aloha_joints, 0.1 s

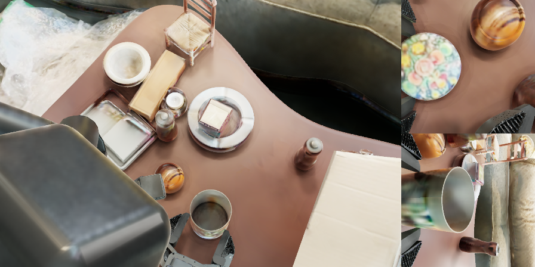R joints 10 -17 63 -68 -13 -34 -52, 259 -44 54, 94 8 -34, 9 -100 0, 81. L joints -40 44 -94 -105 78 49 38, 189 133 -2, 7 -9 -99, -77 -64 0, 82. Camera 86 -119 1135, 30 16 -94, 48 -88 0
[-0.695, 0.761, -1.635, -1.840, 1.360, 0.857, 0.658, 1.00, 0.174, -0.298, 1.107, -1.188, -0.234, -0.592, -0.899, 0.98]

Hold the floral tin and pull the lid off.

[-0.691, 0.759, -1.633, -1.839, 1.367, 0.854, 0.665, 1.00, 0.175, -0.302, 1.106, -1.195, -0.239, -0.580, -0.900, 0.79]
